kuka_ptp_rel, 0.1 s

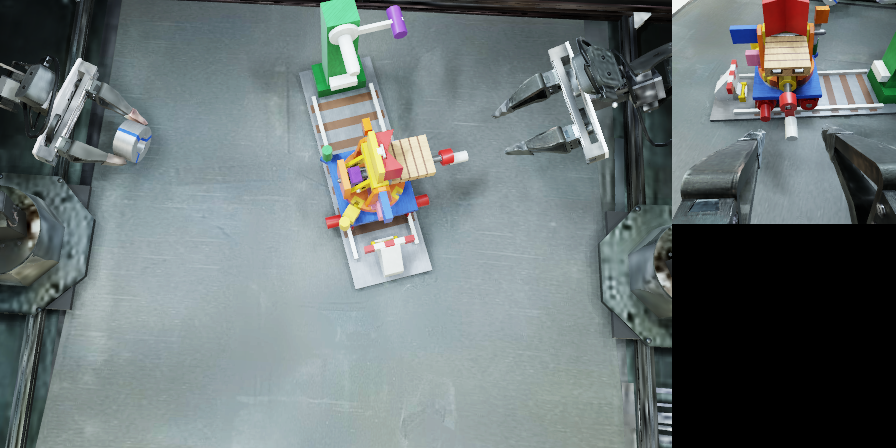R joints -72 -7 53 -104 -73 46, 156 -204 144, -27 88 -38, 96 29 0, 42. L joints 103 17 59 -58 81 168, 150 317 57, -28 -92 -27, 96 -30 1, 56. Camera -184 7 948, 25 1 -97, 5 -100 1

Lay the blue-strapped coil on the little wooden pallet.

R: GRIP(41.5)
L: PTP_REL {A1 -0.31, A2 -0.25, A3 -0.48, A4 0.23, A5 0.29, A6 -0.17}
L: GRIP(15.1)
